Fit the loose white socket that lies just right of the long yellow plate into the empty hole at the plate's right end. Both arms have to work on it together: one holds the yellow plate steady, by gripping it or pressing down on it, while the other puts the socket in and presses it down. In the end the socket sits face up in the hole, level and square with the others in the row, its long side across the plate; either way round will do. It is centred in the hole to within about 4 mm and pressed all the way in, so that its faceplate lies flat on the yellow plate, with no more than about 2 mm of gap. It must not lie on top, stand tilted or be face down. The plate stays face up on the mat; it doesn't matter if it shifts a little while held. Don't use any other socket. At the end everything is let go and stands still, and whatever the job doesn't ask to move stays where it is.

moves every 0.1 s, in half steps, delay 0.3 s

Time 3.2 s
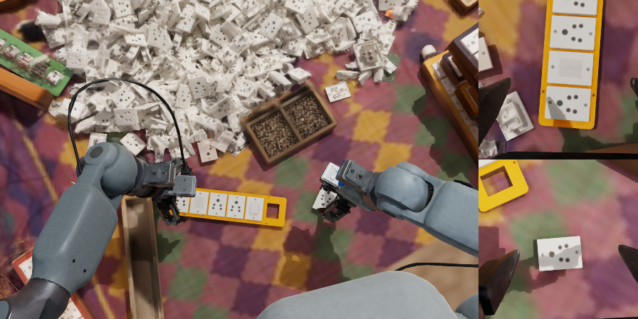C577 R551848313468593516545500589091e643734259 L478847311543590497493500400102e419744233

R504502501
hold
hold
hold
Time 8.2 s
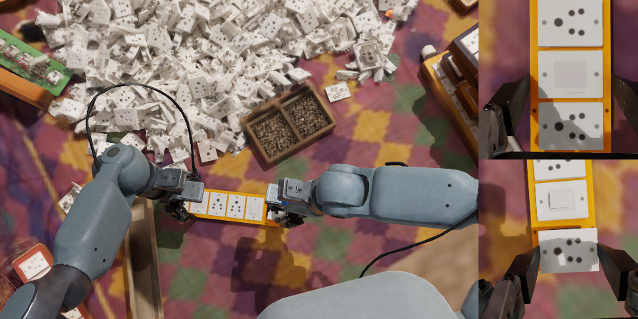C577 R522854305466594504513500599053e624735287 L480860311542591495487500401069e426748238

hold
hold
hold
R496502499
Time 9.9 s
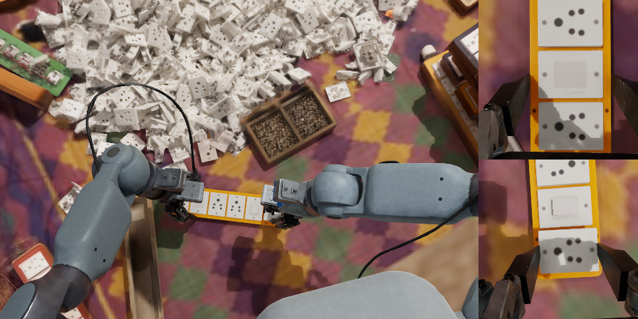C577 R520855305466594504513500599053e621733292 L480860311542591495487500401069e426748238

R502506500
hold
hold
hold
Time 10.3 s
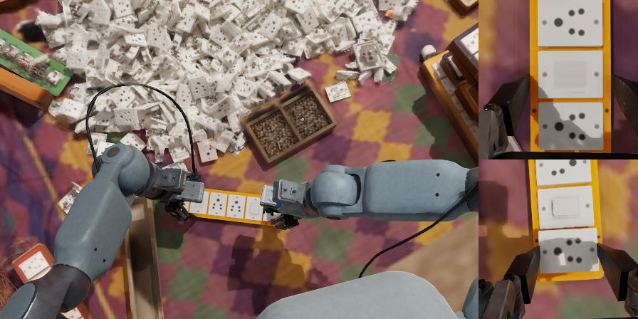C577 R521857305466594504512500599053e620732294 L480860311542591495487500401069e426747238

hold
R498504500
R498508500
R500506498500498500514
R502502498500498500509e490488518
R502494498500498500506e493480523
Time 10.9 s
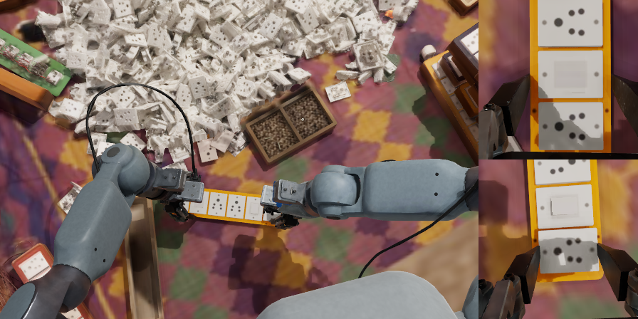C577 R520858305466594504512500599053e619731295 L480860311542591495487500401069e426747238

R502486502
R498486498500500500475
R498492498498500500475
R498502500500500500482e491488516
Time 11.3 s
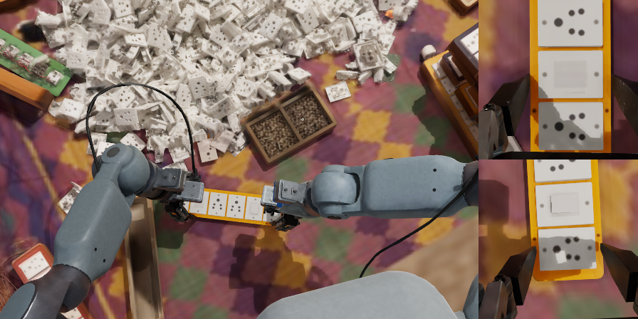C577 R521857305465594504511500599062e618730297 L480860311542591495487500401069e426747238

R500508502500500500495e486488520
R504512499
R504512501
R500508498
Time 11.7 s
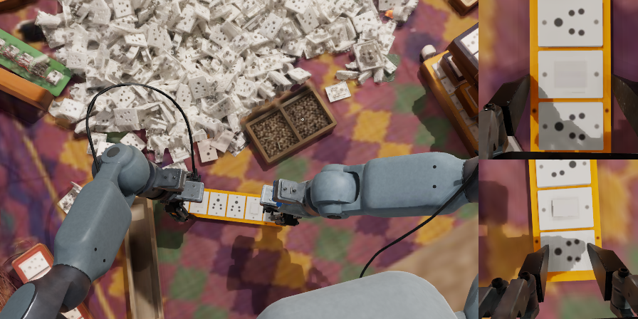C577 R520857305465594504512500599037e617728299 L480860311542591495487500401069e426747238

R504506499
R504498499e493484517
R504490499e494478521
R505490497
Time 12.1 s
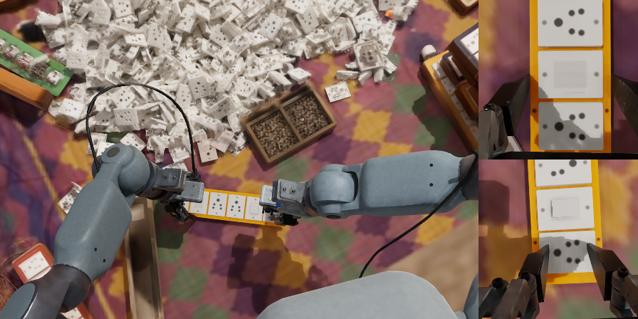C577 R520857305465594504512500599037e616727301 L480860311542591495487500401069e426747238

R501494496
hold
hold
hold
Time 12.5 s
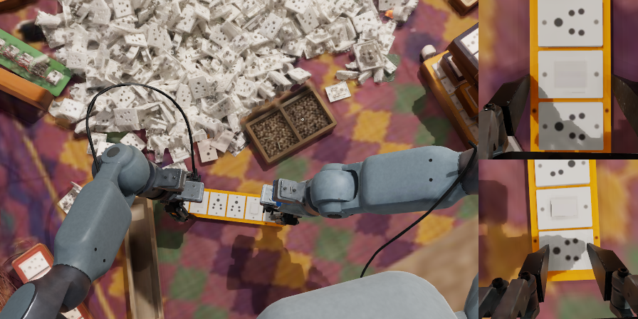C577 R520856305466594504512500599037e615725302 L480860311542591495487500401069e426747238

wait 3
R504488501 L500500500500500500519
R508478500 L500498500500500500519
R513462498500500500539 L494478501500500500516
R515450497500500500539 L490458500500500500505
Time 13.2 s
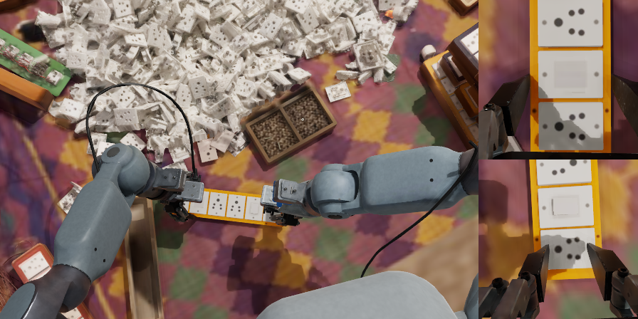C577 R521855305466594504512500599037e616724302 L480860311542591495487500401072e425747238

R515442499500500502528e524452513 L476436507
R513438498502500502510e524446515 L469424510
R515444499 L465420513
R514450493 L465422511
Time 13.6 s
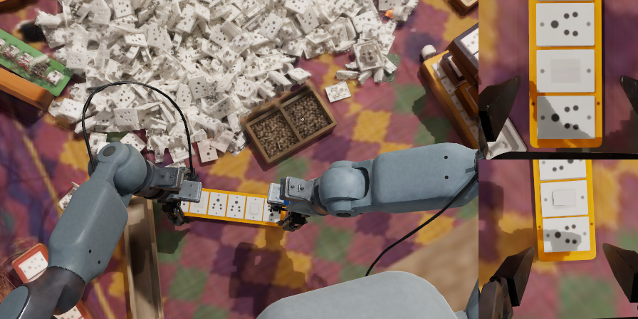C577 R525845305466594504512501599074e622718303 L477851310542591494487499401087e421744236

R505472495 L482452509
R498490498e498488508 L494482507
Re494492509
hold
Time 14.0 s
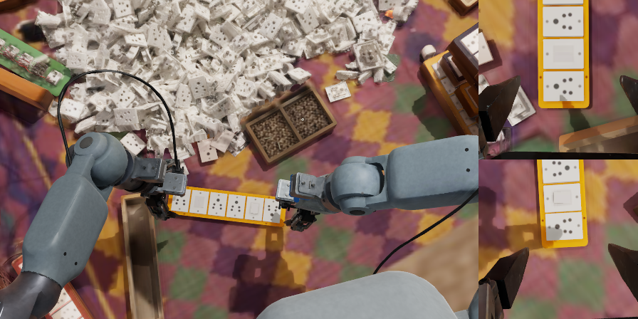C577 R528837304466594504512500599075e625711304 L471840312542591495487500401087e416741234

hold
hold
hold
hold
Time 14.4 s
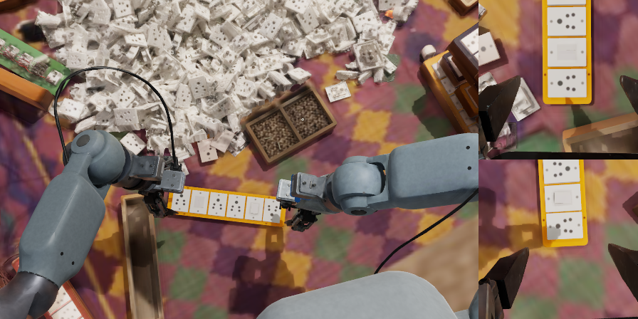C577 R528837304466594504512500599075e625710305 L471839312542591495487500401087e415740234

hold
hold
hold
hold
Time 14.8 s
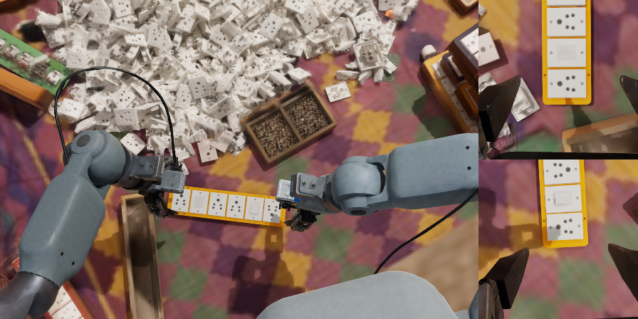C577 R528837304466594504512500599075e625710305 L471839312542591495487500401087e415740234

hold
hold
hold
hold
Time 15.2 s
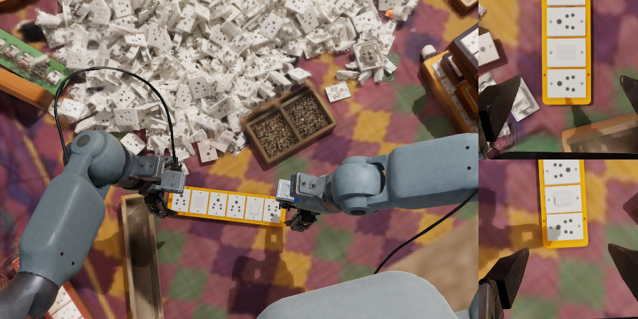C577 R527837304466594504512500599075e625710305 L471839312542591495487500401087e415740234

hold
hold
hold
hold
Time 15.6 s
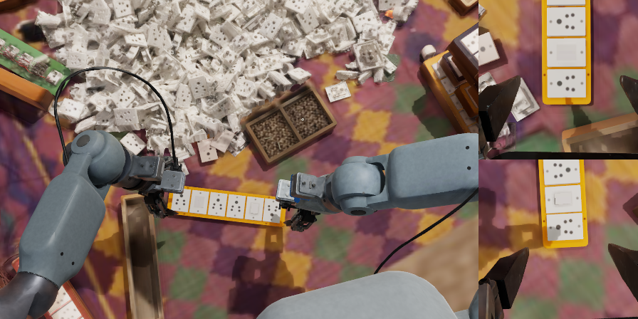C577 R527837304466594504512500599075e625710305 L471839312542591495487500401087e415740234

done
